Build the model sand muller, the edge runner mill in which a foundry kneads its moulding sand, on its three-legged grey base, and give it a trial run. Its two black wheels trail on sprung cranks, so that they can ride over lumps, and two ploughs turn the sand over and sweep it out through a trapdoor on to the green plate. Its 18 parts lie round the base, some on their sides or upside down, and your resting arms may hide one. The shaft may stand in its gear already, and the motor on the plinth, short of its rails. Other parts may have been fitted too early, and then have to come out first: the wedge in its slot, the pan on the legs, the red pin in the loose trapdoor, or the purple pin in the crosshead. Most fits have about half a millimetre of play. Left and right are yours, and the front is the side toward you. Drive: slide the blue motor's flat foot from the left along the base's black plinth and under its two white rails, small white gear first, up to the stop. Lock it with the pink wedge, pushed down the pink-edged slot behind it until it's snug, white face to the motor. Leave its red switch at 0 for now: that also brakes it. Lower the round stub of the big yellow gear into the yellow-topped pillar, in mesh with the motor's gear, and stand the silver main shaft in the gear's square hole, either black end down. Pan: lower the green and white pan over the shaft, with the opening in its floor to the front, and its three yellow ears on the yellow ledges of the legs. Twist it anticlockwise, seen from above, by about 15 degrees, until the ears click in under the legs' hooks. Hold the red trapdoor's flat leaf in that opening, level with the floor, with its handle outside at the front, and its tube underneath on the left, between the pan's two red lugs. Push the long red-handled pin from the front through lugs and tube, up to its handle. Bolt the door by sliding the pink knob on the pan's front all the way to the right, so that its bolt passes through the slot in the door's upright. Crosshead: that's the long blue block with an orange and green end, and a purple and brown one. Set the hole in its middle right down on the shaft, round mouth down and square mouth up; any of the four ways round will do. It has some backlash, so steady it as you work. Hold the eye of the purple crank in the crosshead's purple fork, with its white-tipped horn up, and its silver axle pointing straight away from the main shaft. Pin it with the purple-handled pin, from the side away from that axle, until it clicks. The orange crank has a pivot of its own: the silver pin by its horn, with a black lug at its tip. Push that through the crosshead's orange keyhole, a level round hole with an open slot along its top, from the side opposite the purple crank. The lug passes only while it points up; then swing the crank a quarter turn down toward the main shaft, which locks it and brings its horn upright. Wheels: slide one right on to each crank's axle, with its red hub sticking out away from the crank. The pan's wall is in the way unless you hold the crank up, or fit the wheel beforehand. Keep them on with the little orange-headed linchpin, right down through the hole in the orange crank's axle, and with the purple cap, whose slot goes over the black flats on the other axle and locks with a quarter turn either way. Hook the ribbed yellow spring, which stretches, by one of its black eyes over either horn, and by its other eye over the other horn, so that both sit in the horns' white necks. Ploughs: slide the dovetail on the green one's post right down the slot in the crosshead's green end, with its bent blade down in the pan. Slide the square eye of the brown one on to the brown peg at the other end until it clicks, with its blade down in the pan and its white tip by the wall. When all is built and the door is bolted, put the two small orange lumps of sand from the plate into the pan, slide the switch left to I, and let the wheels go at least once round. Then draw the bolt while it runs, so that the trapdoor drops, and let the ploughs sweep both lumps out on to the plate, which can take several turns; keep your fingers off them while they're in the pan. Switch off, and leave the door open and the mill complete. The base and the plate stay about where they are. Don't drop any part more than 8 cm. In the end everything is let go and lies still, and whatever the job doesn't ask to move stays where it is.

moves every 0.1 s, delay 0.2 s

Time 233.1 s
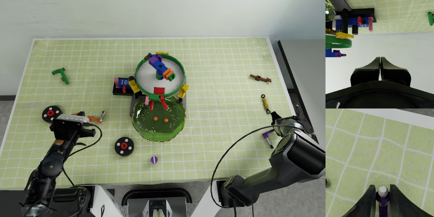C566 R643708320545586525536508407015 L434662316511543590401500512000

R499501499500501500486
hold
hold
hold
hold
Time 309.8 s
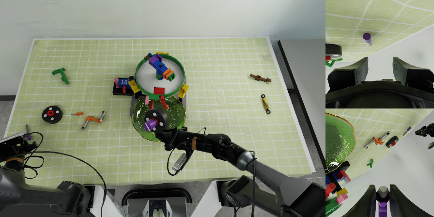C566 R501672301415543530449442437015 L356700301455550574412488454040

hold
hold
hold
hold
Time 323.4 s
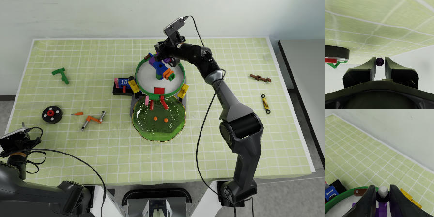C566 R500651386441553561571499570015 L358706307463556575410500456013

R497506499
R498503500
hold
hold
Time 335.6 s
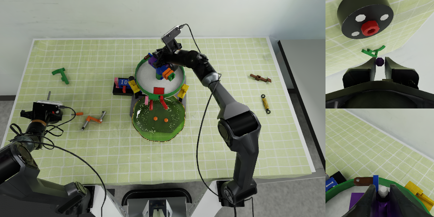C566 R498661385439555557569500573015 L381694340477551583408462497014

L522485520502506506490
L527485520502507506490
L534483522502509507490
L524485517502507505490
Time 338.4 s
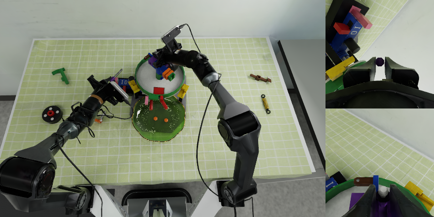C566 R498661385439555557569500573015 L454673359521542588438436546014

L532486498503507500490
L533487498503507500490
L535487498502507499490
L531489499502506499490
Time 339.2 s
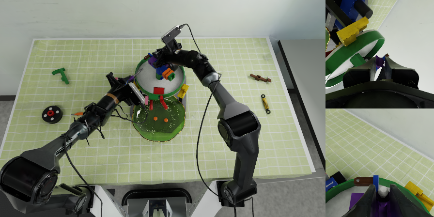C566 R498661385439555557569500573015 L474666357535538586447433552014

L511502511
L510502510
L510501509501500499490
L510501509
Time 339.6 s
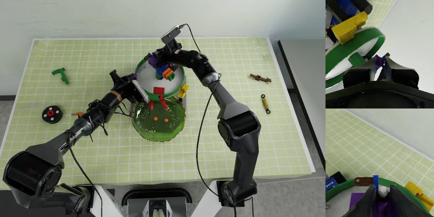C566 R498661385439555557569500573015 L477667360535539585447433552014

L509500509
L507498507
L506497505
L506497504
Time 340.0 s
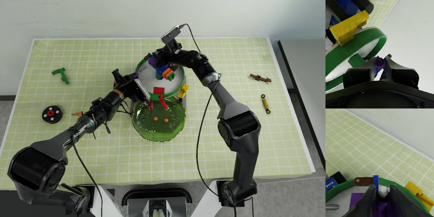C566 R498661385439555557569500573015 L478668362535539585447433552014

L505497504
L505497504
L504497503
L503498502
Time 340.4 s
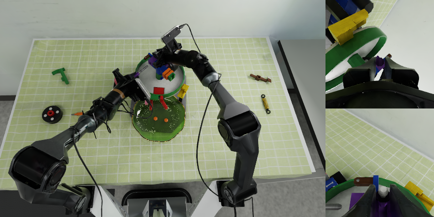C566 R498661385439555557569500573015 L479668362535539585447433552014

L501499501
hold
hold
hold
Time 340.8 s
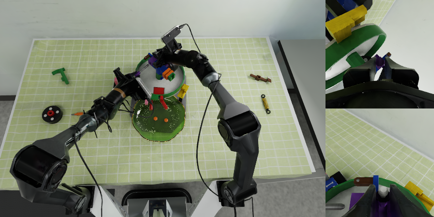C566 R498661385439555557569500573015 L480667363535538586446433552014

L502500502499499500490
L504500504499498501490
L504501504
L502503501
L500504499
L499504499
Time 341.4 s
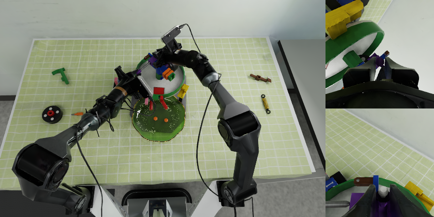C566 R498661385439555557569500573015 L481666364534537587446432550014

L500504499
L500504498
L499503499
L500502499
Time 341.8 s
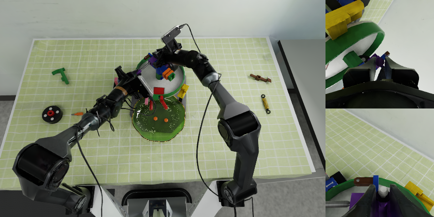C566 R498661385439555557569500573015 L481666364533537586446433550014

hold
hold
L501500501
L502500503
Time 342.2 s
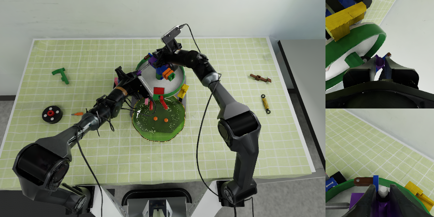C566 R498661385439555557569500573015 L481667364533539586446433551014

L504500504
L504500504
L505499504
L506499505
L505499504
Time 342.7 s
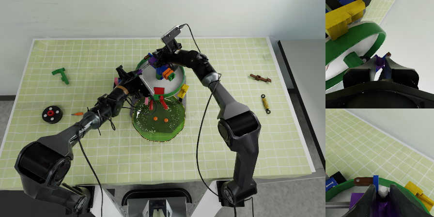C566 R498661385439555557569500573015 L482667365533539586446433551014

L505499504
L506499505
L506498504
L506498505
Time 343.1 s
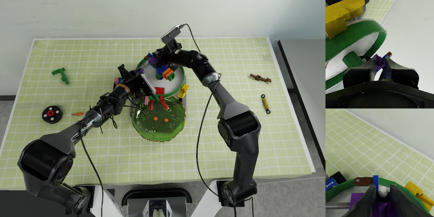C566 R498661385439555557569500573015 L483667367533539586446433551014

L507498505
L506498504
L506498505
L507497505
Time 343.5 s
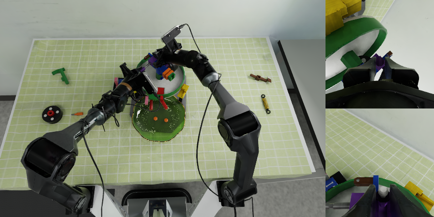C566 R498661385439555557569500573015 L485667369533539586446433551014

L507497505
L507497505501501499490
L508497505
L507497504
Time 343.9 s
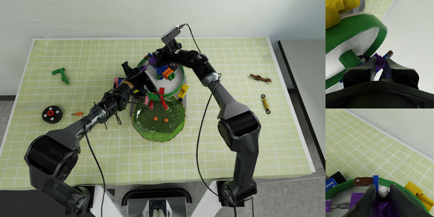C566 R498661385439555557569500573015 L486667370533539586446433552014

L508497505
L508497505
L508496505
L508496505
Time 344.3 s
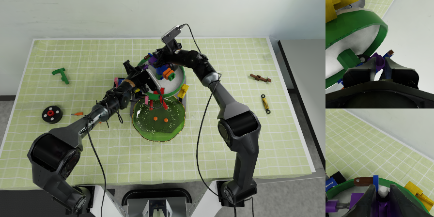C566 R498661385439555557569500572015 L488667372534539586446433552014

L510496507
L500500500500500500490
L500500500
hold
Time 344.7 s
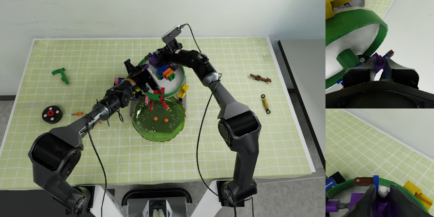C566 R499661385440555558569501572015 L488667372533540585447433553014

hold
L500500502500502500490
L499500503500504500490
L501500504500503499490
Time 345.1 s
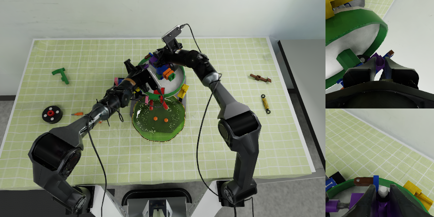C566 R499661385440555557569501572015 L488667372534541585447433553014

L504499504
L506499505
L508498505
L509498506
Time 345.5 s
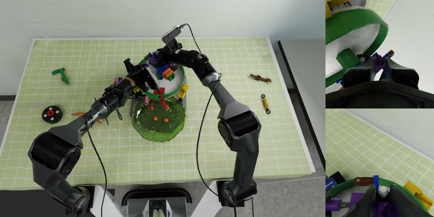C566 R499661385440555557569501572015 L488667373536541584447435555014

L510497506502500501490
L508497504
L508496504503501501490
L510496504
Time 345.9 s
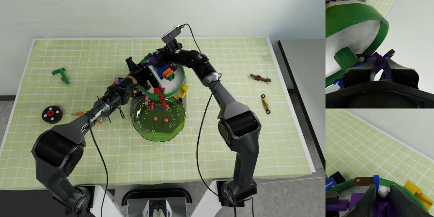C566 R499661385440555557569501572015 L490667374536541584447435554014

L510496504
L507496502
L507496501
L507495501
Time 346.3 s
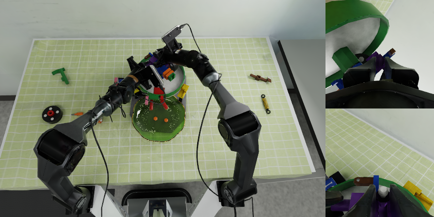C566 R499661385440555557569500572015 L491667375535541584448434554014

L507495501
L507496501
L507496501
L507496501
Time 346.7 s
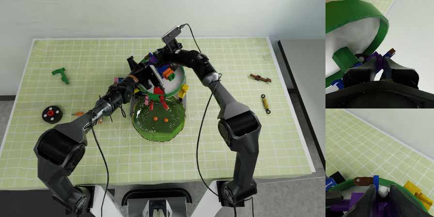C566 R499661385440555557569500572015 L491667375535541584448434554014

L507495501
R500500500500500500517 L505497501502501500490
R500501500500500500517 L502499500501500500490
R500500500500501500512 L501500500500500500490
R503505502498502501500 L501500500500500500516
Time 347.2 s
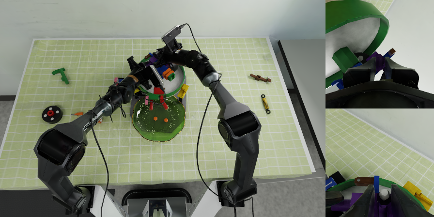C566 R498661385439555558568499573023 L491667375535541584448434554014

R504508503497503501500 L501500500500500499517
R505508503497503501500 L501500500500500499512
R504508503497502500500
R504508503
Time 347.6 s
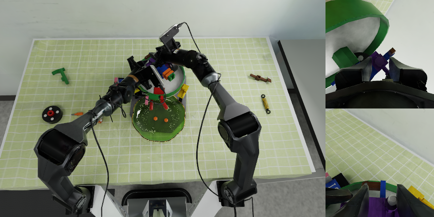C566 R497659384438554558567498574030 L491667375535541584447434554028

R503507502
R502505501
hold
hold
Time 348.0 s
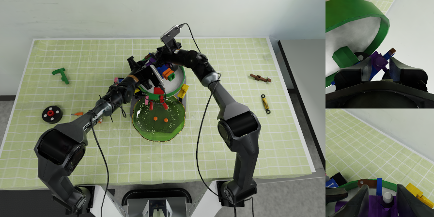C566 R498660385440555558569499573030 L491667375535541584447435554029

hold
hold
L495495490
L490491480
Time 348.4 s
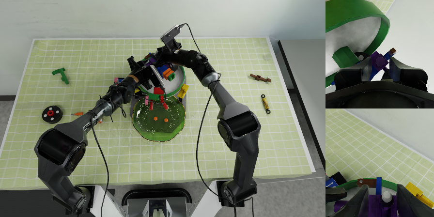C566 R498661385440555558569500573030 L491667375535541584447435554029

L478486477499497499500
L469480479499495497500
R503497497 L460480486499492495500
R507494494 L454484491498490494500
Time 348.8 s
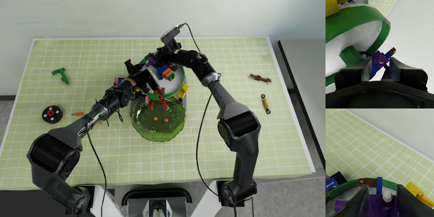C566 R498661385439555557569500573030 L488666370535542584447435554029

R510492491 L452488494496489493500
R508492491 L466492495497492495500
R507490490 L467493493497492494500
R507490489 L463493491497491494500
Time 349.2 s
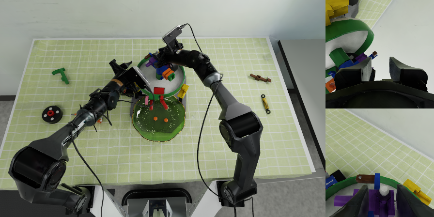C566 R500660384440556557569500572030 L475660367528540587438439549029

R509489488 L458492488496490492500
R507491490 L466493491497492494500
R504494493 L466494489497492494500
R501496495 L462495486497491494500
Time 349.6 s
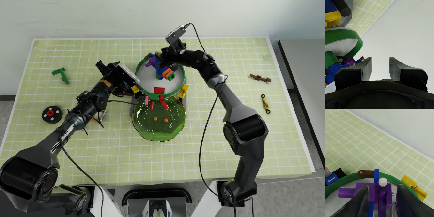C566 R503657382440556557569500572030 L464657365522540589429444543029

R500498496 L458495483497490493500
R500498496 L467496487498492495500
R500497496 L468496485498492495500
R500497497 L464497482497491494500
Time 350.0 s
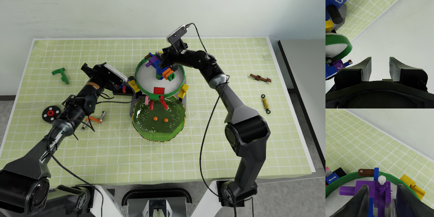C566 R503657381440556557569500572030 L453654362516540590421450536029

R500498499 L460497479497489493500
L469498484498492494500
L470499481498491494500
L467499478498490493500
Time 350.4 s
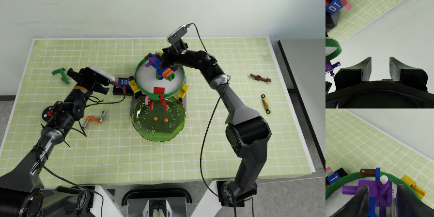C566 R503656380440555557569500573030 L442652357509540591415456527029

L462500474498488492500
L471500480498491494500
L472502478498490493500
L470503474498489491500
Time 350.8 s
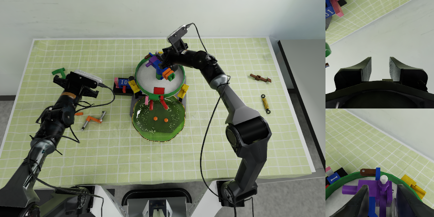C566 R503656380440555557569500573030 L431651351501540592410461518029

L466503469499487490500
L476503477499490492500
L477504476499490492500
L474505472499488491500
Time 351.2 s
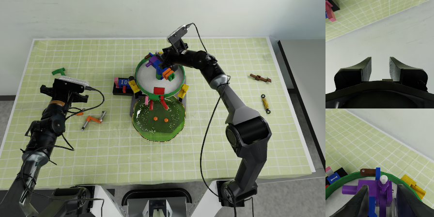C566 R503656380440555557569500573030 L422651343493540591405468507029

L471507468499487490500
L471508465500486490500
L473510464500485491500
L476510466500486491500
